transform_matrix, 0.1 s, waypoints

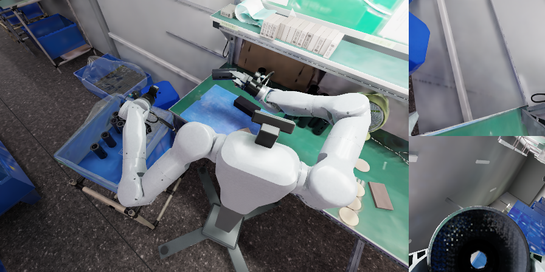R 427 223 294, 5 96 29, 52 22 -83, 52. L 272 573 169, 87 26 -41, 49 -37 79, 75. Camera -295 42 860, 51 23 -83, 40 -92 0
right matrix: 0.853 0.519 0.046 0.427 -0.186 0.223 0.957 0.223 0.487 -0.825 0.287 0.294; gripper: 0.052
left matrix: -0.054 0.486 0.873 0.272 0.893 -0.367 0.260 0.573 0.446 0.793 -0.414 0.169; gripper: 0.075

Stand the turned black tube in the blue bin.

right matrix: 0.854 0.519 0.044 0.426 -0.193 0.236 0.952 0.228 0.484 -0.822 0.302 0.294; gripper: 0.034
left matrix: 0.145 0.144 0.979 0.319 0.939 -0.333 -0.090 0.464 0.313 0.932 -0.183 0.217; gripper: 0.076
